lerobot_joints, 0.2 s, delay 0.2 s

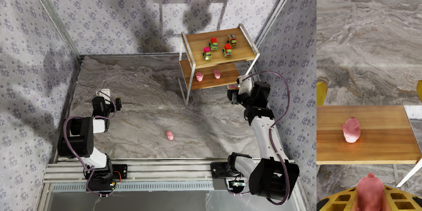R joints -12 61 42 -15 -20 -12, 339 -319 191, 83 17 -54, 18 -98 -2, 21. L joints 2 90 23 38 1 1, 381 325 61, 87 4 -49, 4 -100 -2, 93. Camera -149 33 951, 48 1 -88, -1 -100 -2
{"right_j1.pos": -11.9, "right_j2.pos": 61.3, "right_j3.pos": 41.7, "right_j4.pos": -14.8, "right_j5.pos": -20.0, "right_j6.pos": -11.9, "right_grip.pos": 22, "left_j1.pos": 1.8, "left_j2.pos": 89.8, "left_j3.pos": 22.8, "left_j4.pos": 38.2, "left_j5.pos": 0.9, "left_j6.pos": 1.0, "left_grip.pos": 100}

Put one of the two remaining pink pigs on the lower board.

{"right_j1.pos": -12.8, "right_j2.pos": 62.7, "right_j3.pos": 44.5, "right_j4.pos": -13.4, "right_j5.pos": -19.7, "right_j6.pos": -11.6, "right_grip.pos": 0, "left_j1.pos": 1.8, "left_j2.pos": 89.8, "left_j3.pos": 22.8, "left_j4.pos": 38.2, "left_j5.pos": 0.9, "left_j6.pos": 1.0, "left_grip.pos": 100}
